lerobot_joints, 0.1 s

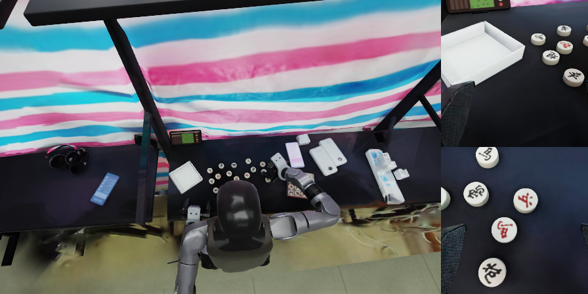R joints -24 -74 29 -10 65 32 11, 304 -191 60, 58 40 -71, 56 -83 -1, 82. L joints 53 19 -8 -41 -6 -7 -2, 164 147 79, 95 -13 -29, -15 -99 -3, 82. Camera -112 50 1071, 47 -1 -88, -6 -100 -2
{"right_j1.pos": -23.7, "right_j2.pos": -74.1, "right_j3.pos": 28.8, "right_j4.pos": -10.0, "right_j5.pos": 65.3, "right_j6.pos": 31.8, "right_j7.pos": 11.1, "right_grip.pos": 100, "left_j1.pos": 52.9, "left_j2.pos": 18.8, "left_j3.pos": -8.1, "left_j4.pos": -41.1, "left_j5.pos": -6.5, "left_j6.pos": -6.7, "left_j7.pos": -2.1, "left_grip.pos": 100}

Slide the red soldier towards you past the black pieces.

{"right_j1.pos": -24.0, "right_j2.pos": -74.2, "right_j3.pos": 28.4, "right_j4.pos": -10.3, "right_j5.pos": 65.4, "right_j6.pos": 31.7, "right_j7.pos": 10.9, "right_grip.pos": 100, "left_j1.pos": 52.9, "left_j2.pos": 18.8, "left_j3.pos": -8.1, "left_j4.pos": -41.1, "left_j5.pos": -6.5, "left_j6.pos": -6.7, "left_j7.pos": -2.1, "left_grip.pos": 100}
